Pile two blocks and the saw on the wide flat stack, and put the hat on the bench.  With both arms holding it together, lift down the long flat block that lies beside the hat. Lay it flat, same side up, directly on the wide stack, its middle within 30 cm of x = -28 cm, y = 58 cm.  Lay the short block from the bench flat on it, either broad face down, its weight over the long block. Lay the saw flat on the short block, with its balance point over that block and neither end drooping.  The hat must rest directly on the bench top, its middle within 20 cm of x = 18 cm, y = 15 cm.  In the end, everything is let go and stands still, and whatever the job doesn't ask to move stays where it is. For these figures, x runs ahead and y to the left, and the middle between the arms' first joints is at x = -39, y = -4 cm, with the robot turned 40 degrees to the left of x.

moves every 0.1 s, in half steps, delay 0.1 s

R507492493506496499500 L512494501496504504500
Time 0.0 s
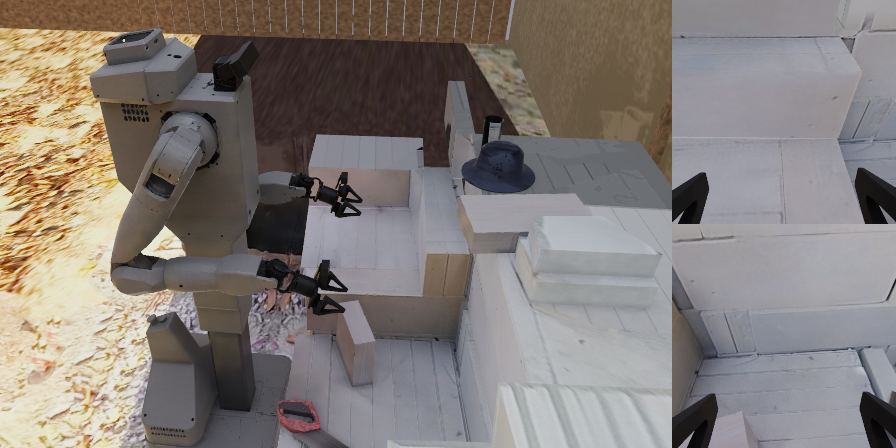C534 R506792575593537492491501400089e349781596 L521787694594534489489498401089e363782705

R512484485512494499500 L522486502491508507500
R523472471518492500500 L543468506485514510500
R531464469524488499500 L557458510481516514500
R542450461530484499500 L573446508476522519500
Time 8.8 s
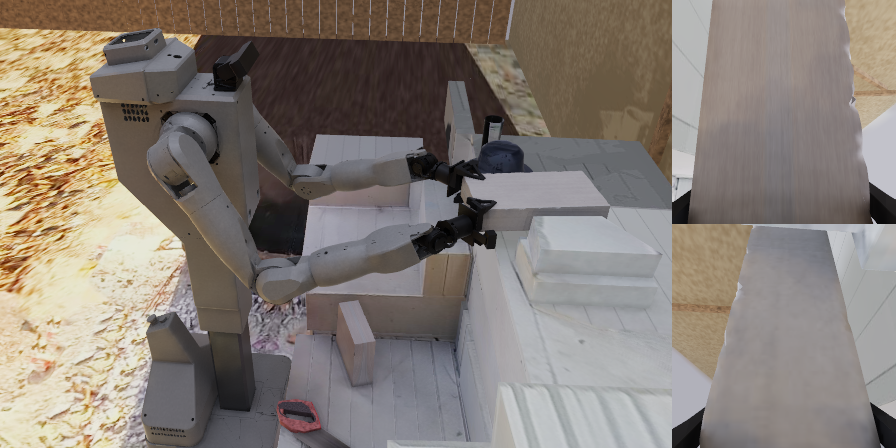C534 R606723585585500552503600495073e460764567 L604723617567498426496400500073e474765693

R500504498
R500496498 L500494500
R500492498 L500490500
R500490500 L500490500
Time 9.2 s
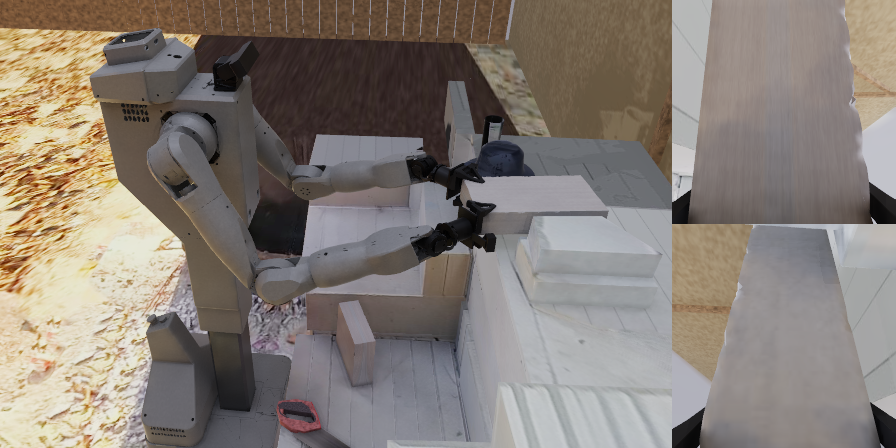C534 R606725585585501552502600495073e459764567 L604725617567499426498400500073e473766694

R500490500 L500490500
R488492503 L488490503
R479492506 L479492506
R457496515 L455494513
R442500520 L442498518
R420506526 L420504524
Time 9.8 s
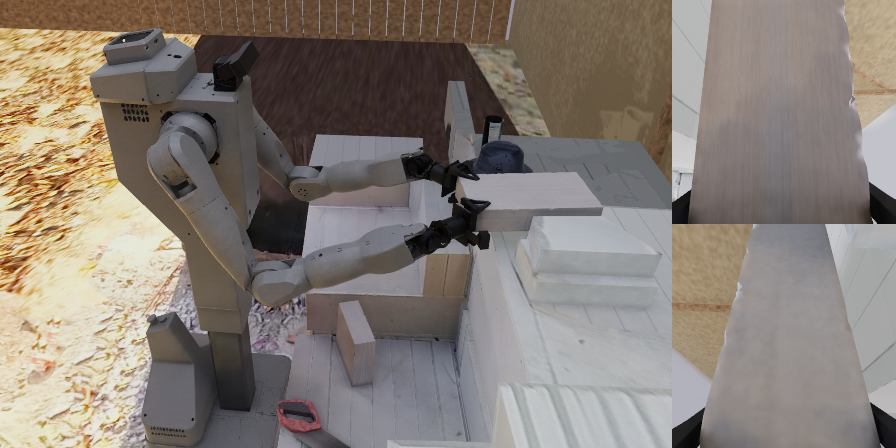C534 R601723586585500552503600496073e455767567 L599723618567498426496400499073e470769695

R409510530 L406510528
R395512533e421556530 L395512531
R391512534e416554539 L389510534e408552520
R389512538 L387510536e403548518
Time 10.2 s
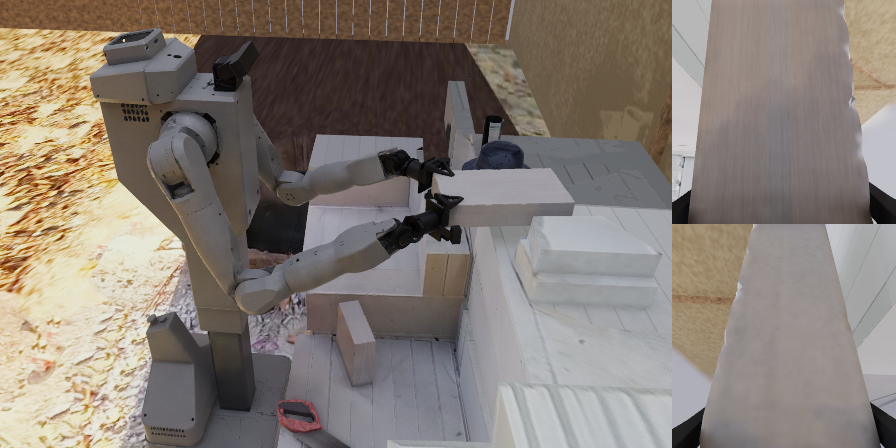C534 R580723592585500552502600495073e440777570 L578723624567498425496400499073e454778702

R390510540 L387510538
R391514536 L387514534
R391520536502498500490e405538538 L387518532
R396530539e402534542 L389528536498498502490
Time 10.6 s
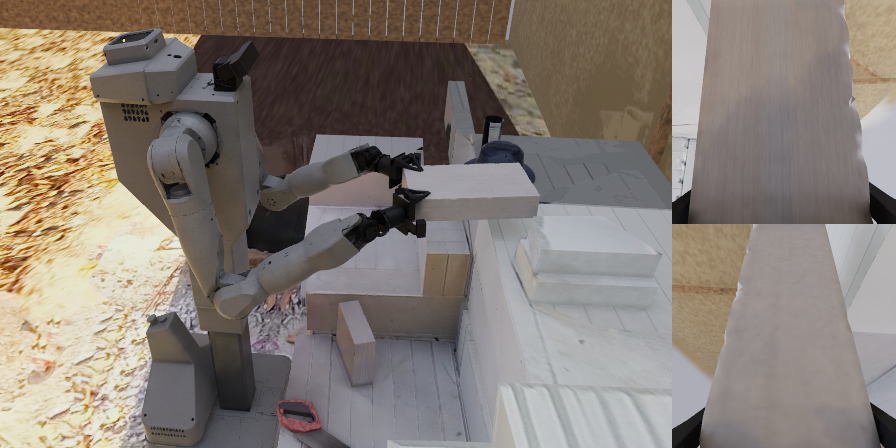C534 R561722598585500553504600495073e426784573 L559723630567497426495400500073e439785706

R398538543502496502490 L395534537498496502490e382526524
R439532529 L432528525e417516511
R439538529502496504490 L438534525498496504490
R462526522 L456524519
